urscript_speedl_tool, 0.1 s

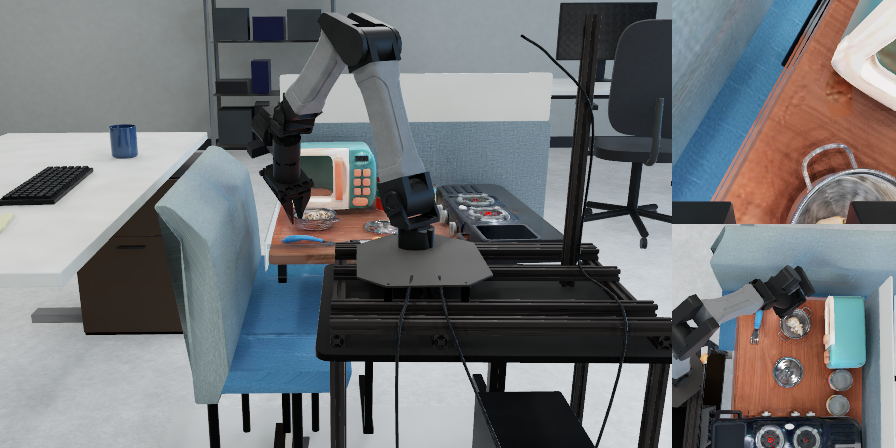R -89 418 1442, -6 86 50, 86 -21 46, 17. Camera 446, 0 29 96, 100 0 0

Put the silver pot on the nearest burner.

speedl(in_tool([0.001, -0.004, -0.001, 0.00, 0.00, 0.00]), a=5)
rq_move(199)
